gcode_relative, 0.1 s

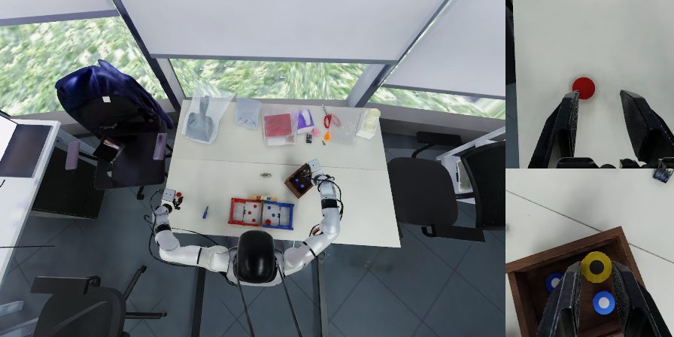R 414 -245 115, 59 27 -76, 41 -91 0, 25. L 267 403 45, 66 -14 -74, -18 -98 3, 37. Camera 70 26 1122, 32 0 -95, 5 -100 1

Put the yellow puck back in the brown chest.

T1 G91 G1 X0.9 Y0.7 Z-2.6 A0.2 B-0.1 C0.0 S0.0
T2 G91 G1 X0.0 Y0.2 Z0.4 A0.0 B0.0 C0.0 S36.3
